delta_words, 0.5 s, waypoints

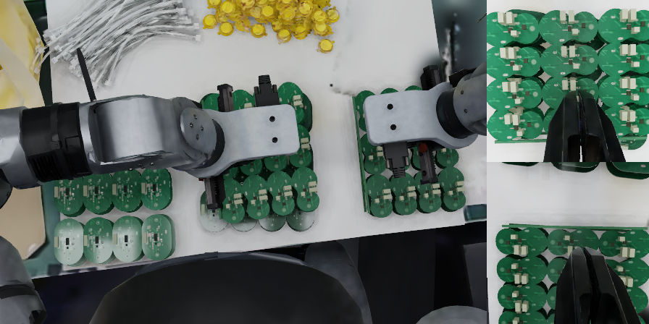R 162 675 126, -42 90 -7, -12 2 99, 0. L 9 670 110, 41 91 4, 13 -1 -99, 0. Camera 726, 0 99 15, 100 0 0

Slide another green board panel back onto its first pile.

R left 31 up 3 away 2 tipaway 1 ccw 1 L left 28 up 1 near 2 tipaway 0
